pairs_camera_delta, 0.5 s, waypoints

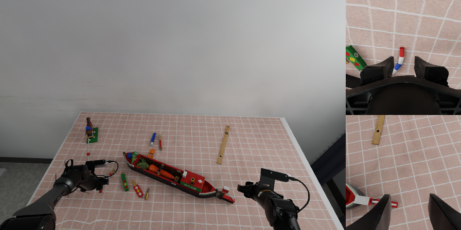R 306 275 696, 12 13 98, 97 19 -14, 39. L -351 332 843, -1 56 83, -100 7 -6, 38. Camera 890, 0 -70 -71

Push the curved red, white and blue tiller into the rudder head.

R: position x=+9 y=-5 z=-13 rotation rx=+4.8 ry=+1.0 rz=-4.2 grip=-1 | L: position x=+2 y=+1 z=+3 rotation rx=-0.5 ry=+0.3 rz=+0.1 grip=-1
